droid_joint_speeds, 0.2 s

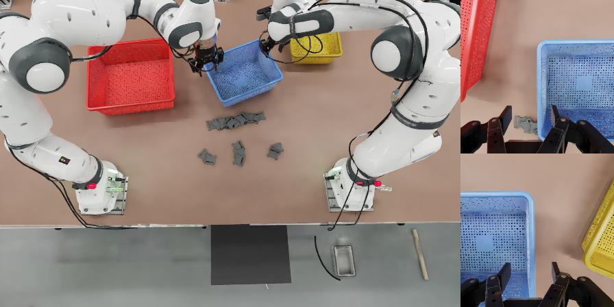R joints 17 20 13 -114 -5 134 9, 521 -220 149, -1 1 -100, 41 -91 -2, 62. L joints -26 19 -26 -110 10 126 -80, 400 63 192, -2 0 -100, 40 -92 -1, 61. Camera -249 -21 1128, 30 0 -95, -1 -100 0

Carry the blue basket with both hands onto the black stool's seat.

[-0.01, 0.00, 0.01, 0.00, 0.00, 0.00, 0.00, 0.28, -0.03, 0.12, 0.01, -0.01, 0.08, 0.12, -0.07, 0.29]
